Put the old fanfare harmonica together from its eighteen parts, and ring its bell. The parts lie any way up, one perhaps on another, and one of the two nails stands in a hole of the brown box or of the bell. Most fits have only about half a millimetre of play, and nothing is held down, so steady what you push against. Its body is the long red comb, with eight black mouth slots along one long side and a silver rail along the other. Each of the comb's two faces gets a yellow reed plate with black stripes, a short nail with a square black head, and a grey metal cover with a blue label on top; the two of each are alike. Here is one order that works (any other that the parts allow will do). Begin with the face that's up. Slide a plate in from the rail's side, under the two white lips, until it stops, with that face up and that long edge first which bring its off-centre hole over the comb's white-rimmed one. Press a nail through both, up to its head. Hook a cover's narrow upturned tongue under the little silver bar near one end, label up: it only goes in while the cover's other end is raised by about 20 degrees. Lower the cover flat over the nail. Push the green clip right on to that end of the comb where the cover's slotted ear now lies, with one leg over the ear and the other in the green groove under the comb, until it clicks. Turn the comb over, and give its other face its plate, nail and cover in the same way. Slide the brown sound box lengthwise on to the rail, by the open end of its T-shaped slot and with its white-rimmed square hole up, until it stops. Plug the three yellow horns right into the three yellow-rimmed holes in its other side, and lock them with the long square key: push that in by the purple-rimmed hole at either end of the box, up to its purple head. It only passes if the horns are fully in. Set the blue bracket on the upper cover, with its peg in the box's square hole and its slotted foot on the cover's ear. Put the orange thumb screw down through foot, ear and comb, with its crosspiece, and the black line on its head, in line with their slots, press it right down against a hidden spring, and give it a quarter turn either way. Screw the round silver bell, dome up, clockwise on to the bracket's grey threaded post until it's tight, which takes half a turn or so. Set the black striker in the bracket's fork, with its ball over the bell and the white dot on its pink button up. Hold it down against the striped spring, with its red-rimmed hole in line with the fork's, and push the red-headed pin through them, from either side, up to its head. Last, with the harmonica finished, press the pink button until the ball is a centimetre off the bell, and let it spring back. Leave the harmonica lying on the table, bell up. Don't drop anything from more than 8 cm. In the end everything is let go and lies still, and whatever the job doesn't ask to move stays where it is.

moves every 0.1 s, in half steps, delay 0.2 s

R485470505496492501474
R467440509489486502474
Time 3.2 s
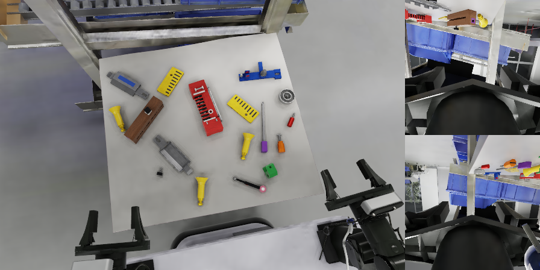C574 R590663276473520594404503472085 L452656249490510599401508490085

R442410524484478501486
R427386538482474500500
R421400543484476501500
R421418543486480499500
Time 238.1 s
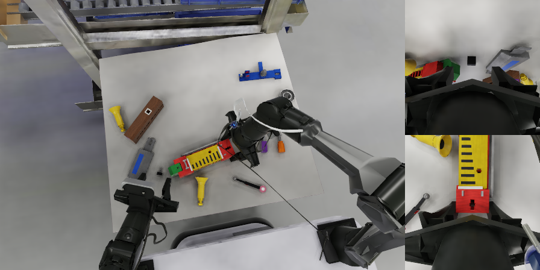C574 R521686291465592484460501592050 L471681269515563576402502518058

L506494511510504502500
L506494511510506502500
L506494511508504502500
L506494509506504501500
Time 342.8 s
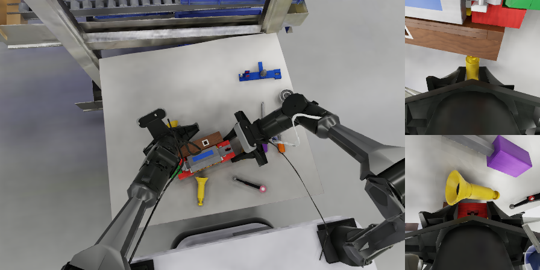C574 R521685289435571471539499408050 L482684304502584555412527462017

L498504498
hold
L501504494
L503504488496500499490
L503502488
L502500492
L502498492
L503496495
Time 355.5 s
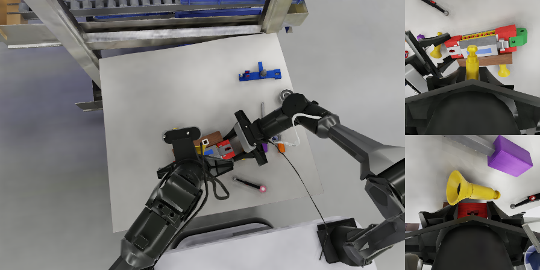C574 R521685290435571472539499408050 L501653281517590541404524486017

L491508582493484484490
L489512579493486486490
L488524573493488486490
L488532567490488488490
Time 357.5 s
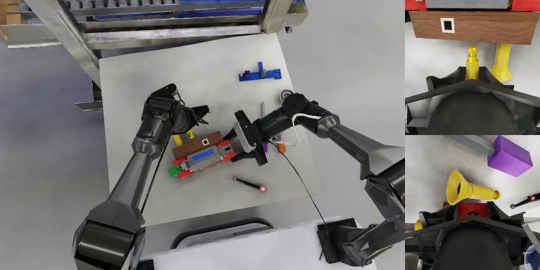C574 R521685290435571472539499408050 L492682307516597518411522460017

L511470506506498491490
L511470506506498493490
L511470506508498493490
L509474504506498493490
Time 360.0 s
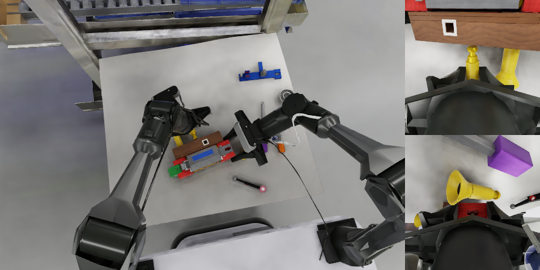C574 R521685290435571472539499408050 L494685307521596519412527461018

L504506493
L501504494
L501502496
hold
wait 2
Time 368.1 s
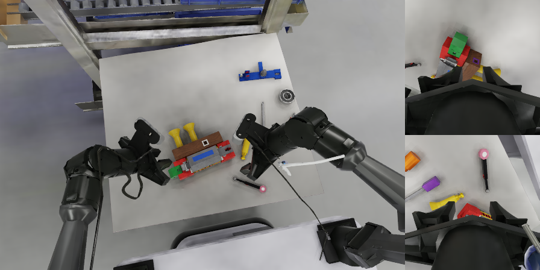C574 R534671280473596491446477419063 L477669279546586523431518570031

R507500532515548485500 L528500473522540492500
R507498536517548485500 L533500472520540492500
R506500538519548486500 L537502471521540490500
R504498540521546488500 L531502478512528490500
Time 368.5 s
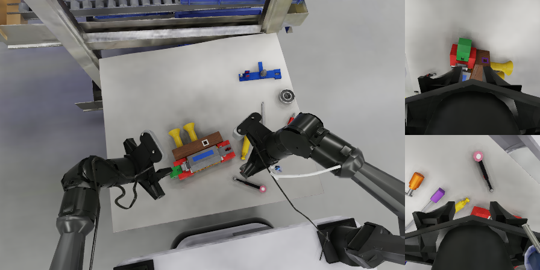C574 R536671281483599499423486438063 L479669275552582525452504588031

R503498542522546490500 L523500487504514491500
R501498545524546491500 L518500492496504491500
R498498547526546493500 L518500494494502491500
R496500548528546494500 L518500494492500490500
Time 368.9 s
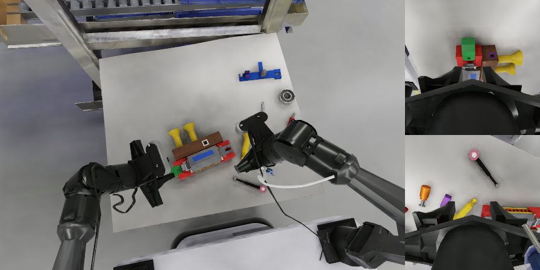C574 R537672282490599506410494457063 L481669274554581525460497592031

R495502550528546496500 L518500494492500490500
R491504551529544496500 L516502493492500490500
R489508553529544496500 L512504492493502492500
R486510554531542496500 L509504494495502495500
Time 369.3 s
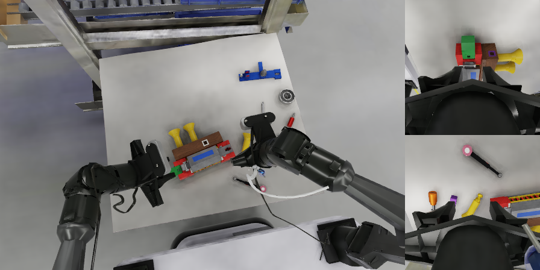C574 R538671283497599516402499482063 L482668274555579525460499592031

R486510554533540499500 L505504495
R484512554533534499500 L503502497
R482512554531528500500
R483514552529522500500
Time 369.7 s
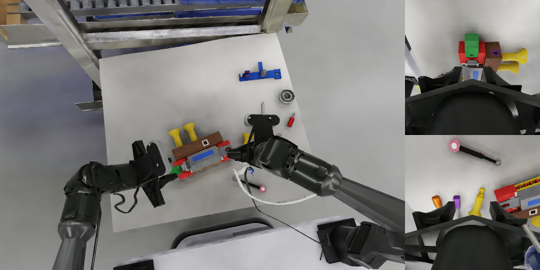C574 R537673286504597525400502508063 L483669273557579523460502592031

R483512550527516500500
R484514548527512500500
R484516548525508497500
R485512544523504497500
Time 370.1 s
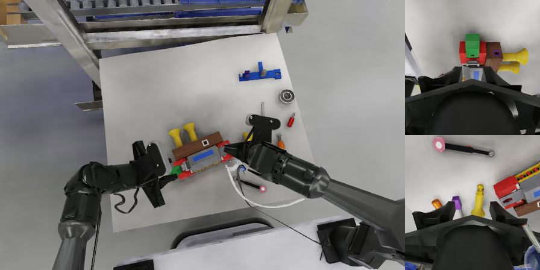C574 R536676287508595529403501523063 L483669273557579523460502592031

R489512543519498496500
R489512541517494497500
R491514541517492497500
R493516541517492497500
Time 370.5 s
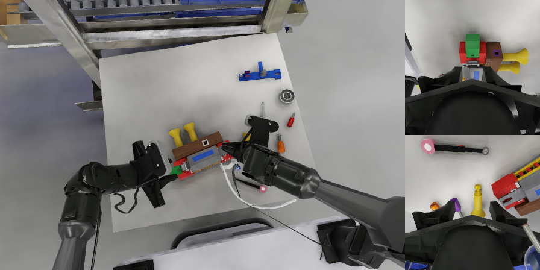C574 R535678288510594531404501528063 L483669273557579523460502592031

R495516542517492496500
R496512540517492496500
R494508540515490495500
R494504538515490497500
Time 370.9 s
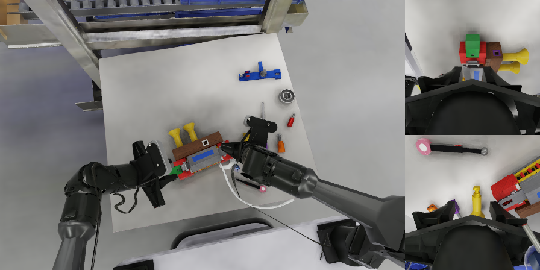C574 R535680289510594532404501528063 L483669273557579523460502592031

R494502538515490497500
R494502538515490497500
R494502538515490497500
R495502532513492497500
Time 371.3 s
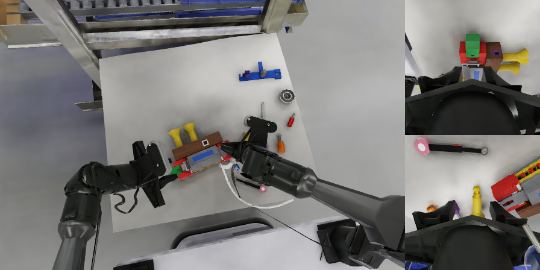C574 R535681289510594533404500528063 L483669273557579523460502592031

R497500524511494496500
R499498514507496497500
R500496508
R502496502
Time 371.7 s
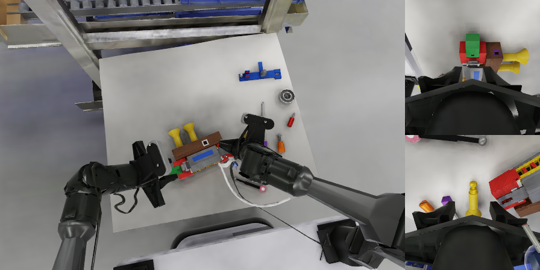C574 R534681293510592538403500524063 L483669273557579523460502592031

R502496500
hold
hold
hold
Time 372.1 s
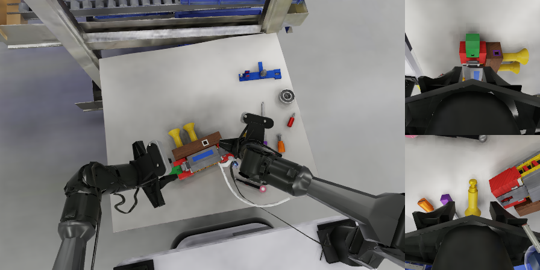C574 R534681293510592539403500524063 L483669273557579523460502592031

hold
R502508498500502498470
R505516497498502498470
R505516495498500498482
R505520497
R502522500
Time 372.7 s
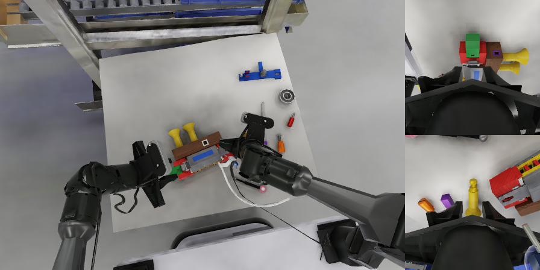C574 R535682293511592538403501524033 L483669273557579523460502592031

R502522502
R499522504
R496522507500502502500
R494520507
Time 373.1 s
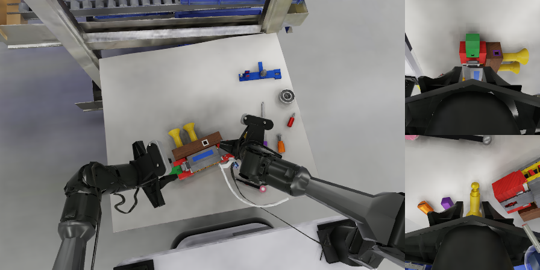C574 R535684293510592538403501524033 L483669273557579523460502592031

R497514505
R500510502
R502506500
R502506500
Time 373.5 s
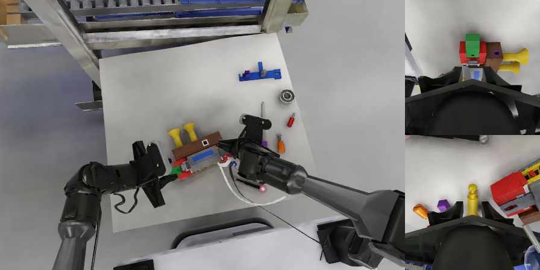C574 R534686294510592538403500524033 L483669273557579523460502592031

R502506500
R502506500
hold
hold
hold
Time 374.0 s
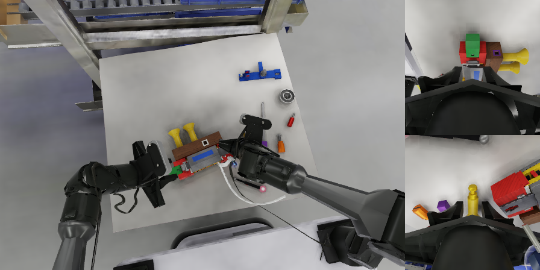C574 R535687294510592538403500525033 L483669273557579523460502592031

R500500500502498500468
R500502500500498500468
R498502500500500500482
R500502500500500500484
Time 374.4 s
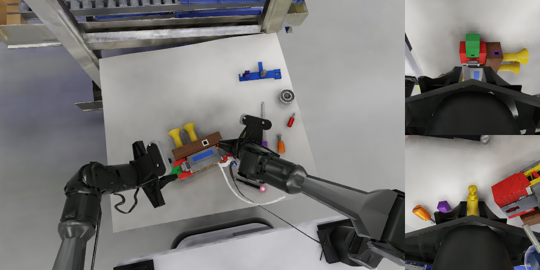C574 R535687294510592539403500524017 L483669273557579523460502592031

R498500500500500500484
R498502500500500500484
R503472505 L496516499498498502531
R506442509500502502490 L492534498498498502531
R506438509 L492534498498498502518
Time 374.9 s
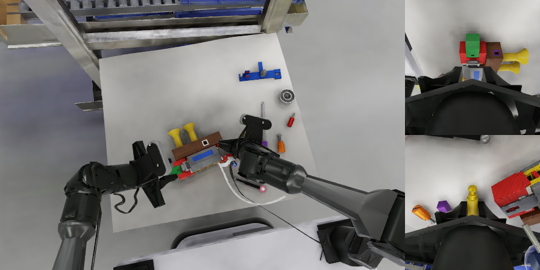C574 R535687294510592539403500524017 L483669273557579523460502592043

R512438531495504505490 L495532503
R515444552491502506490 L498526508
R518448567488502508490 L500528510
R499460573485490511490 L500520508
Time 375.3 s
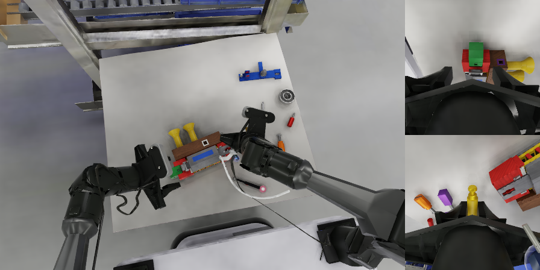C574 R536679299508593537403498526017 L483674272557579521460504592061

R480476573483480515490 L499510506
R471484557485476513490 L499504504
R457486548488470516490
R442486543490464518490
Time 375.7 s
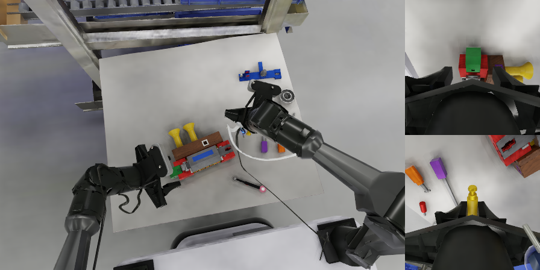C574 R536676312502596529402496521018 L482677273557579522459504591061

R425486535491456523490
R416484527493454523490
R408484511497452524490
R400480499499452524490
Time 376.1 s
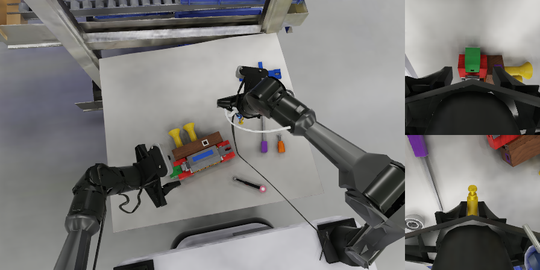C574 R527678319490597522401490501018 L482677273557579523459503591061

R403478485499456524490
R409474476499462522490
R418472470500470520490
R430468473502476519490
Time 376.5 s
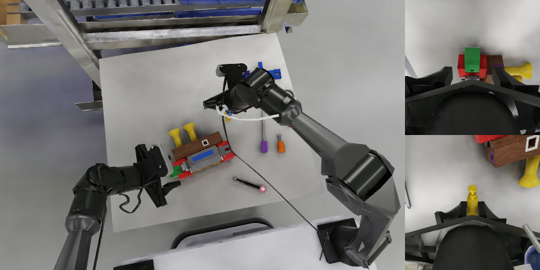C574 R516680320480597516404483479018 L482677273557579523459503591061

R440464475502482519490
R448462477503484517490
R453460480503488517490
R455460480503490517490
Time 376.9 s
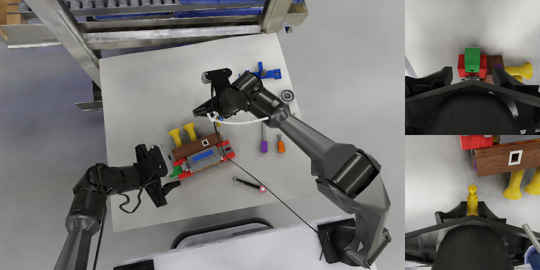C574 R509682316476596512407481468018 L482677273557579523459503591061

R457460481501490516490
R455460480500490518490
R456460478500490518490
R461458480501492516490
